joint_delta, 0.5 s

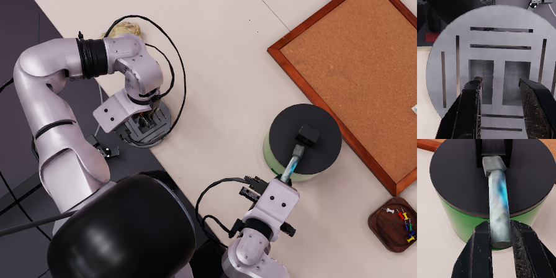R joints -29 -24 13 -52 101 70 -82, 262 -48 131, 82 32 -47, 36 -93 0, 13. L joints -28 79 -34 -10 10 -68 -85, 136 225 39, -25 -2 -97, 1 100 -2, 23. Camera 97 -49 931, 13 17 -98, 79 -61 0

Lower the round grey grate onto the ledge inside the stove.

R500500500500500500500487 L465522469495538484542499
